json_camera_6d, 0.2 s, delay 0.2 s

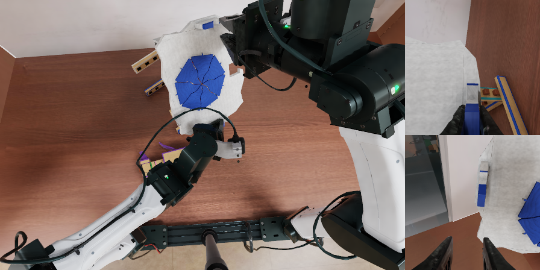R 43 -185 380, -56 -53 63, 14 70 70, 23. L 50 -30 608, 45 -62 64, 15 76 63, 9. Camera 786, 0 -32 -95
{"right": {"position": [0.043, -0.185, 0.380], "rotation": [0.816, -0.481, 0.320, 0.136, 0.698, 0.703], "gripper": 0.023}, "left": {"position": [0.050, -0.030, 0.608], "rotation": [0.881, 0.187, -0.434, 0.151, 0.758, 0.634], "gripper": 0.009}}

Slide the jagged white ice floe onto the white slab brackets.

{"right": {"position": [0.049, -0.180, 0.405], "rotation": [0.815, -0.494, 0.303, 0.157, 0.691, 0.706], "gripper": 0.024}, "left": {"position": [0.004, -0.065, 0.560], "rotation": [0.739, -0.073, -0.670, 0.448, 0.796, 0.407], "gripper": 0.000}}
